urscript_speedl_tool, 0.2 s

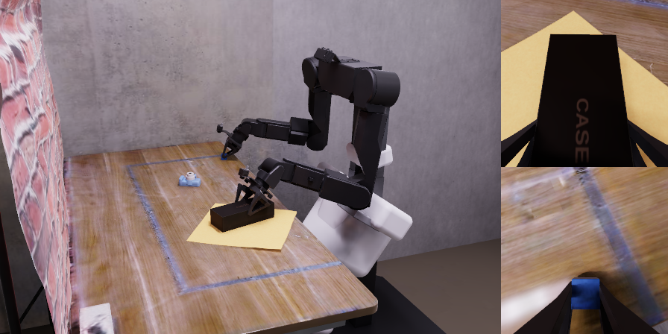R -117 770 2269, -60 80 3, 4 0 100, 24. L -23 743 1634, -59 70 -39, -56 -1 83, 79. Camera 791, 0 34 94, 100 0 0

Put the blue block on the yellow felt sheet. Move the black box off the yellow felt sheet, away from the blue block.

speedl(in_tool([0.037, -0.001, -0.040, 0.00, 0.00, 0.00]), a=5) # right
rq_move(255) # right
speedl(in_tool([0.035, 0.000, -0.038, 0.00, 0.05, -0.01]), a=5) # left
rq_move(157) # left
